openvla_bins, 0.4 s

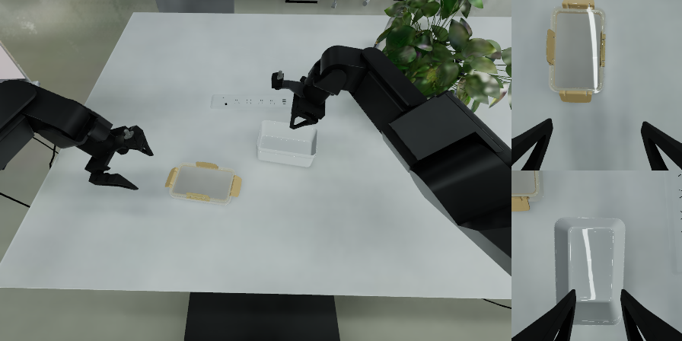R 103 -137 600, -33 41 85, 16 -87 48, 45. L -270 -3 533, 42 50 76, -15 86 -48, 90. Base. Camera 593, 0 -49 -87

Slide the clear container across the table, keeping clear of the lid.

128 128 128 128 128 128 114 128 128 128 128 128 128 230 144 126 128
